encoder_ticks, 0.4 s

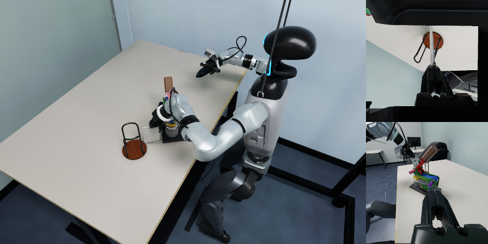R joints -31 -65 15 3 55 13 58, 314 -105 185, 33 93 -18, 94 -33 0, 0. L joints -57 84 -41 -22 30 1 -72, 323 240 167, 55 19 -81, -68 66 -31, 2. Camera -94 711 843, 35 -59 -73, -86 -52 1
1690,1313,2214,2081,2671,2195,2711,0,1400,3000,1580,1801,2385,2062,1225,2

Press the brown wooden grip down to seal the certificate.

1690,1313,2214,2081,2671,2195,2711,0,1352,2963,1559,1997,2399,1911,1281,0
